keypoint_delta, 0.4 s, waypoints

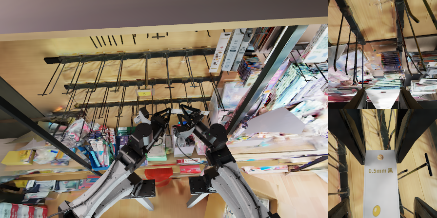R 62 621 407, -65 -8 75, 14 -99 1, 67. L 3 612 398, 51 8 86, 14 -99 1, 33. Camera 1420, -2 83 56, 100 2 0

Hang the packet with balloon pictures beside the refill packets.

R500500500502483500498516500 L500500500499504500501495500
